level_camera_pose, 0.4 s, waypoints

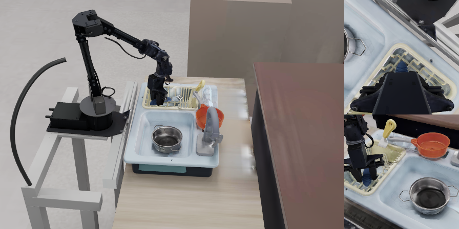R -52 844 1122, -14 98 -12, -56 2 83, 24. Camera 934, 0 63 78, 100 0 0
R487711531486598488444502583024

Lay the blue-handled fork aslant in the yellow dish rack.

R487715531485598488444501583000
